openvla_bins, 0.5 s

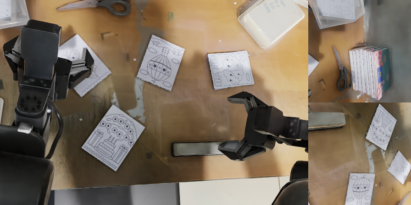R 151 49 698, -76 -6 65, 22 -96 16, 107. L -188 -112 574, -7 -70 71, 96 15 24, 107. Camera 706, 27 -17 -95

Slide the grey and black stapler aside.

114 171 125 126 137 79 255 128 128 128 128 128 128 255
